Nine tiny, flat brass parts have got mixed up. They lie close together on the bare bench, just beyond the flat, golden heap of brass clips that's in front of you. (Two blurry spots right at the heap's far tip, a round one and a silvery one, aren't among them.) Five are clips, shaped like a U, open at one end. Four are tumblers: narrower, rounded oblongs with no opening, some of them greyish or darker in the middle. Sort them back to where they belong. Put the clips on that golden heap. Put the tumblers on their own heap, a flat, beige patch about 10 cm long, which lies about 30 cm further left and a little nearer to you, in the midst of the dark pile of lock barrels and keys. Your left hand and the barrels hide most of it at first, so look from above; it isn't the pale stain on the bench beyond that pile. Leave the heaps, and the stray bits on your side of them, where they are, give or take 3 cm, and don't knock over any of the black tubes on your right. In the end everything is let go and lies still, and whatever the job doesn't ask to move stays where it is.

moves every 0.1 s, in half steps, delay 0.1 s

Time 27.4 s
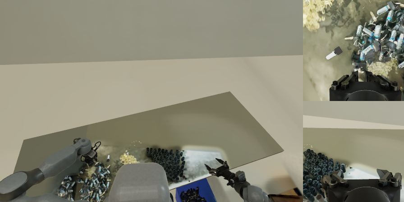C549 R591749342469558576593501537090e591716197 L387794352500600501448501415018e348681283

L547504549500498500500
L548504547
L552506543
L554508541
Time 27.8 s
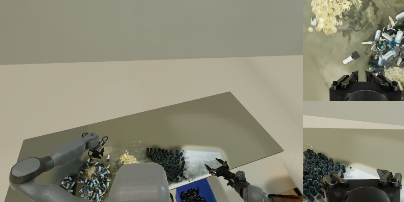C549 R591749342469558576593501537090e591716197 L398794363500600501448501414018e356676299

L556508540
L557508538
L557508536
L559510536
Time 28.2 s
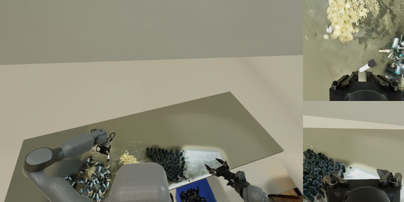C549 R591749342469558576593501537090e591716197 L408795369500600501448501414018e363676310

L561510534
L561508534
L561508532
L561508532
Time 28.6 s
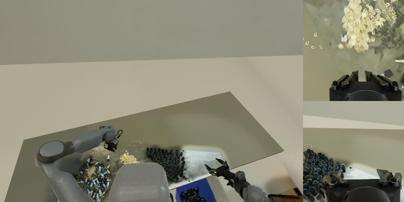C549 R591749342469558576593501537090e591716197 L421797376500600501448501414018e372677320

L561510530500498500500
L561510530
L563510530
L561508530
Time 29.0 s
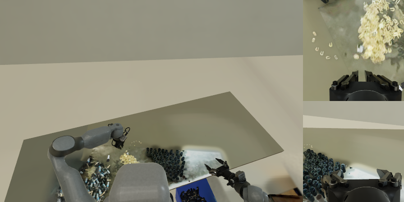C549 R591749342469558576593501537090e591716197 L435799383500600501449501414018e383679329

L562510528
L562510526
L562512526
L556512524
